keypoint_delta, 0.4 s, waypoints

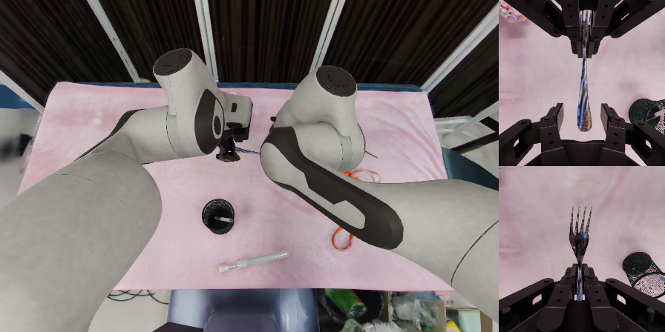R 47 678 296, -27 96 3, -12 0 -99, 6. L -39 673 309, 27 96 -3, -12 0 -99, 46. Camera 867, 0 93 36, 100 1 0

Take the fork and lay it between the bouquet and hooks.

R499500499502501494503501505 L498498498501499504500499495
